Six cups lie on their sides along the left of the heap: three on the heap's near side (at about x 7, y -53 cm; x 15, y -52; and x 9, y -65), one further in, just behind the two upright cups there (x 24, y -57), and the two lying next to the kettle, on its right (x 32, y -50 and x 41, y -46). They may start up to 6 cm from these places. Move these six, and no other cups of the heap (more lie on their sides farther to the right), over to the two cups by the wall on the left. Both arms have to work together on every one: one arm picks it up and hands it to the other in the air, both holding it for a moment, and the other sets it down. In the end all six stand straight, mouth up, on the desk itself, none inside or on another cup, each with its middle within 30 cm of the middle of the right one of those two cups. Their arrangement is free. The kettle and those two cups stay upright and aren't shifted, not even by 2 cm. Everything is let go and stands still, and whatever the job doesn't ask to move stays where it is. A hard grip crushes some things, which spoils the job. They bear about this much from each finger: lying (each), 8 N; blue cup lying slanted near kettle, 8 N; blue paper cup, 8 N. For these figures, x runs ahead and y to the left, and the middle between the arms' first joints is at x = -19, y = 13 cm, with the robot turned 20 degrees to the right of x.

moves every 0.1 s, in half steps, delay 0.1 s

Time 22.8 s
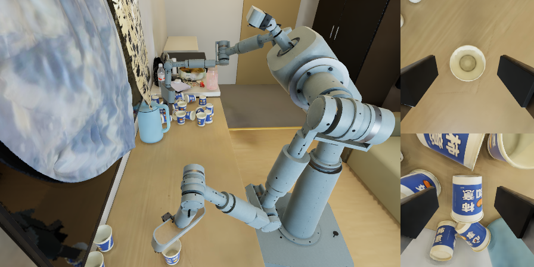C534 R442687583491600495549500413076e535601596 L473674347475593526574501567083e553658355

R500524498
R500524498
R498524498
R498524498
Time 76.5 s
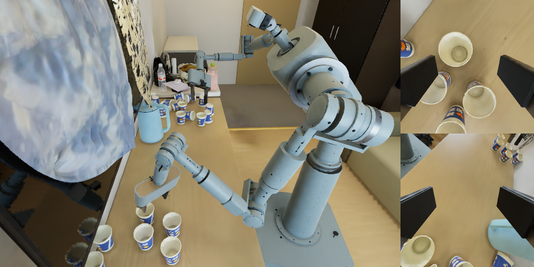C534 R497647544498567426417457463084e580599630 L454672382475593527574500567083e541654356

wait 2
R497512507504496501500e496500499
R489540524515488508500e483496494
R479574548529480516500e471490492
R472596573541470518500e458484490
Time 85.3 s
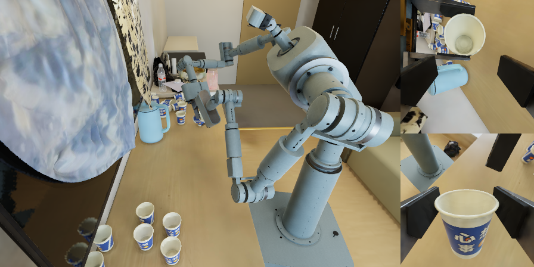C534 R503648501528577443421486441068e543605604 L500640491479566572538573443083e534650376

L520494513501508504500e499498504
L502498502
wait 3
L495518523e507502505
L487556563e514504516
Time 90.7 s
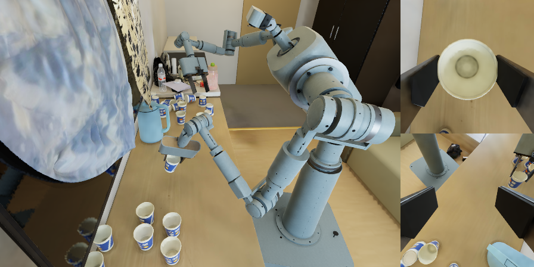C534 R500622522528577443420486441079e545590613 L465672437471585543595524518068e548657366

L500556318501430464500e536512467
L511544349500442470500e529508474
L512530389499456478500e519506481
L509518436498474488500e513504490
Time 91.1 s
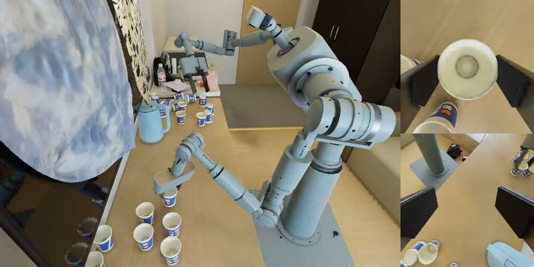C534 R500622522528577443420486441079e545590613 L465683402475592530579501561068e554660360

L505506477499490496500e506502497
L501500496
hold
hold
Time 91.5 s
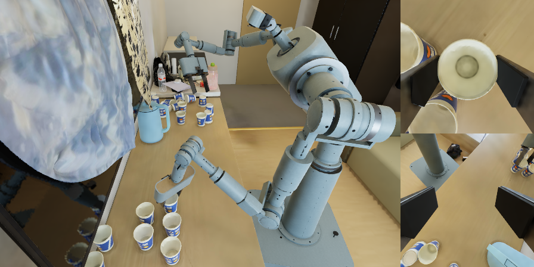C534 R500622522528577443420486441079e545590613 L466685396476593528574499567068e556660359

hold
R500500500508520485500 L502508500
R500500500516540469500 L500516500
R502502500522560456500 L500518500
R500500500527574446500 L502518500
R500500502528578443500 L502514500
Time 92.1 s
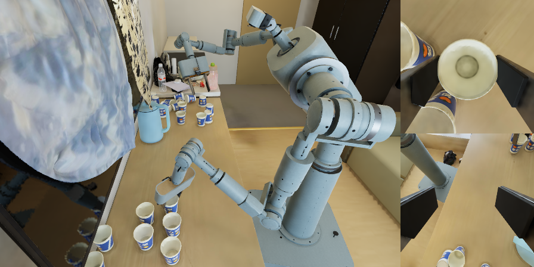C534 R500622522529577443404522481079e545588614 L466688397476593528574498567068e557660358

R498500502530578443500 L500512500
R500500502530576443500 L500506500500500500515
R500500500528576443500 L500502498500502500515e498500488
R500500500522564454500 L502488498500502500505e492498489
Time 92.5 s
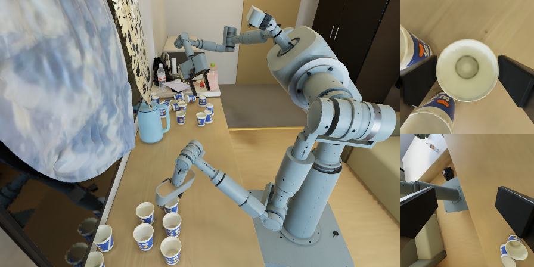C534 R500622522529577444424555536079e545585615 L466689396476593528574498567081e558661358

R500500502517548467500 L503478495
R500500502516538471500 L502476498
R500500500514534474500 L502478498
R500498500506518487500 L500488498
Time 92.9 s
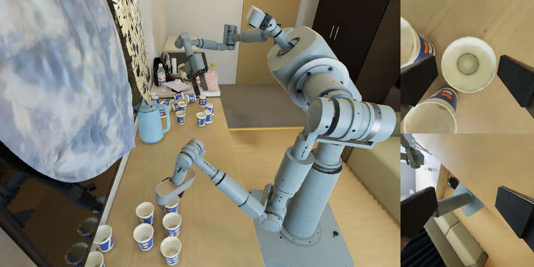C534 R500623522529577444463563568079e546582616 L467685395477593528574498567083e556660357

R500498500503510493500 L500488498
R500500500505514491500 L502486498
R500500500505514489500 L500484500
R500500500505512491500 L500484500
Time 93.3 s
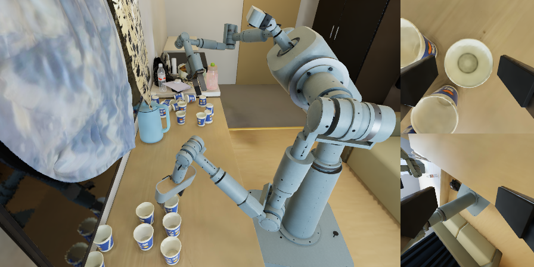C534 R500622522529577443473563573079e546581616 L467683395477593528574499567083e555660357

R500500500505512493500 L500486500
R500500500505510493500 L502488498
R500500502503508493500 L502490498
R500500500503508493500 L500490498
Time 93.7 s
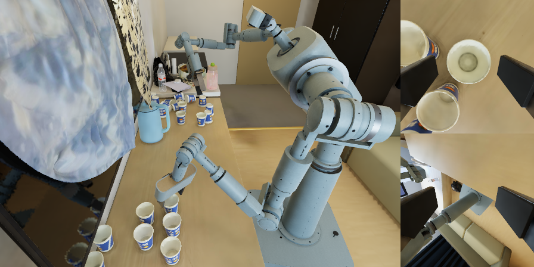C534 R500622522529578444482562576079e546581616 L468680394477593528574499567083e554659357

R500500500503508493500 L500490500
R500500500501506496500 L500492500
R498500500501506496500 L500494500
R500500500501506496500 L500494500
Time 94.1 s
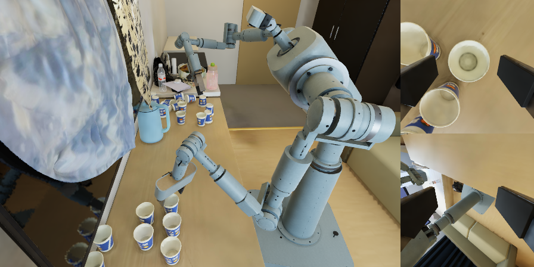C534 R500622522529577444489561578079e546580616 L468679394477593528574499567083e553659357

R500500500501504496500 L500494500
R500498500502504498500 L500494500
R500498500502504498500 L500494500
R500500502502504498500 L500494500
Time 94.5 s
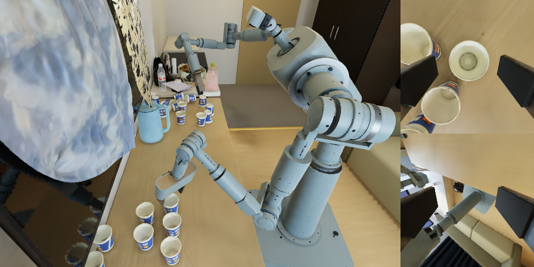C534 R500622522529577443493561579079e546580616 L468677394477593528574499567083e552659357

R500500500501504496500 L500496500
R500500500501504496500 L500496498
R500500500502506498500 L500494498
R500500500502504498500 L500494500
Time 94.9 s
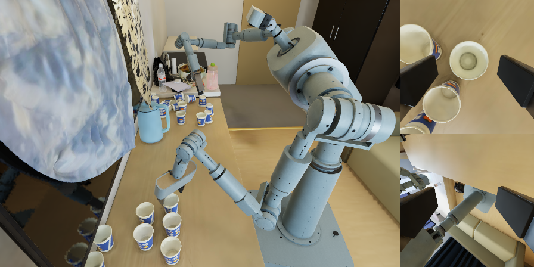C534 R500622522529577443497560580079e546580617 L468676394477593528574499567083e552659357

R500500500502504498500 L500496500
R500500500501504496500 L500496500
R500500500501504496500 L500496500
R500500500514536474500
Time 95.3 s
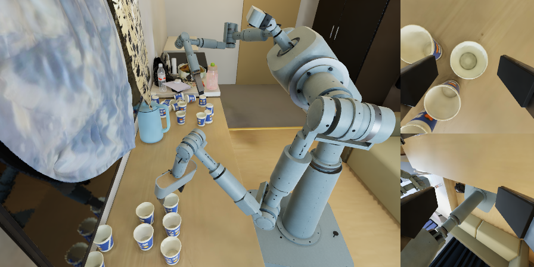C534 R500622522529577443501559581079e546579617 L468676394477593528574499567083e551659357

R500500500525570450500
R500500500528578443500
R500500502530576443500
R500498502524562454500
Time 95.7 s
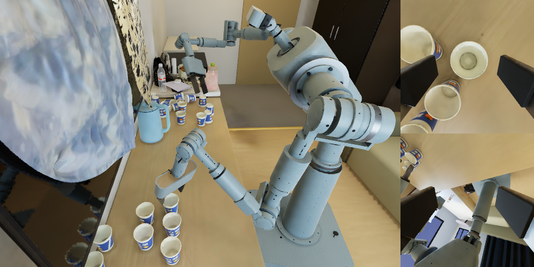C534 R500623522529577444565527571079e546576617 L468676394477593528574499567083e551659357

R500498500519550465500
R500500500510526482500
R500500500501504496500
hold
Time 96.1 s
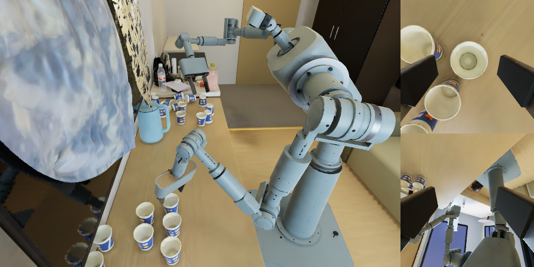C534 R500622522529577443582511556079e546574618 L468676394477593528574499567083e551659357

hold
hold
hold
R494506503502504502500e502500502
R483522510508510501500e502502502
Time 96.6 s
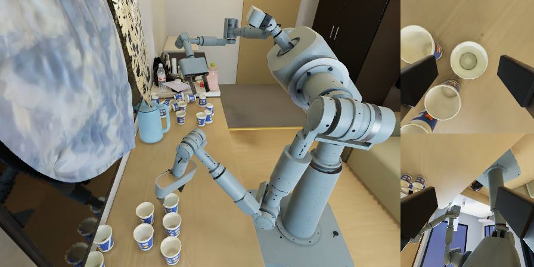C534 R499623522528578443582511556079e546574618 L468676394477593528574499567083e551659357

R468544519516518500500e498504498
R452564531524528501500e497508496
R440578543529536504500e497510496
R429586555533542505500e497512496
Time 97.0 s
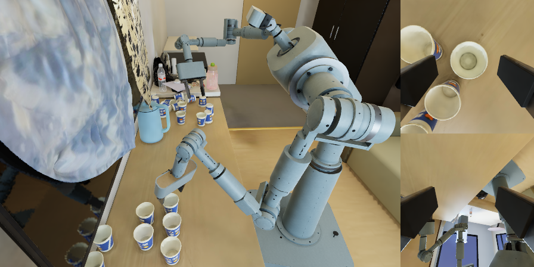C534 R491633528518585451590505542079e546575617 L468676394477593528574499567083e551659357

R423590568535546507500e497514494
R416590579534548511500e497514494
R416584587535548515500e497514496
R416576593533548517500e497516494
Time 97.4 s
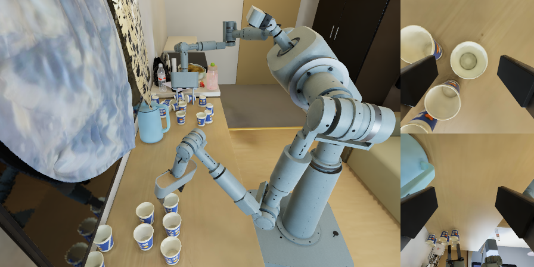C534 R471654546495597475600506505079e546578617 L468676394477593528574499567083e551659357

R417566595529546520500e497516494
R423554594527542522500e497514494
R430542587525538523500e497514494
R437530580522532523500e497514494
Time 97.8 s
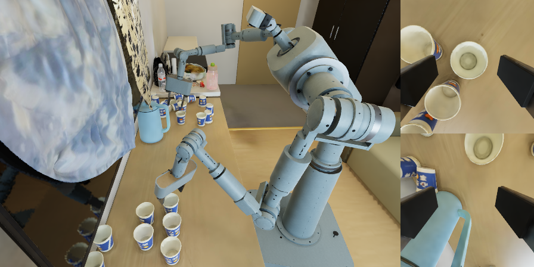C534 R456664564477597498595522478079e545580616 L468676394477593528574499567083e551659357

R445520569515526522500e500512498
R457514555513522518500e500508498
R471510539510516513500e497506496
R483504521505508507500e500504498
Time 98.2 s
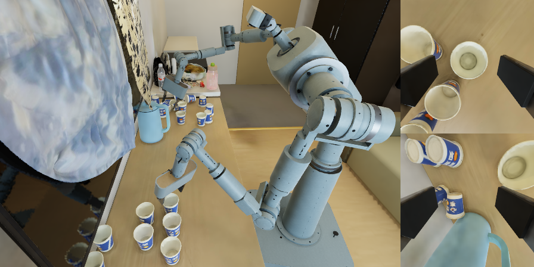C534 R445668577464592514585539464079e545582615 L468676394477593528574499567083e551659357

R493502507e502502502
hold
hold
hold
